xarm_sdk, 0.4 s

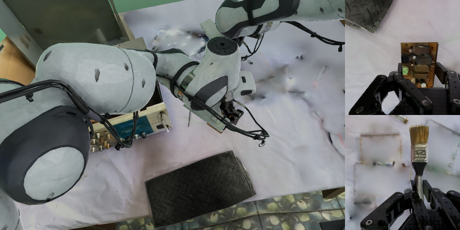R 638 -135 67, -8 26 -96, 96 27 0, 18. L 428 -85 57, 1 0 -100, 75 66 1, 61. Camera 10 8 834, 51 8 -85, -12 -98 -16
right.set_servo_cartesian([638.5, -134.8, 66.9, -179.7, -15.9, 105.6])
right.set_gripper_position(177)
left.set_servo_cartesian([427.8, -84.9, 57.1, 179.6, 0.0, 131.7])
left.set_gripper_position(590)

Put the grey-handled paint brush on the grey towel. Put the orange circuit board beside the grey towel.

right.set_servo_cartesian([637.0, -135.5, 72.3, -179.5, -16.2, 105.6])
right.set_gripper_position(0)
left.set_servo_cartesian([426.9, -83.6, 63.1, 180.0, -0.1, 131.7])
left.set_gripper_position(205)
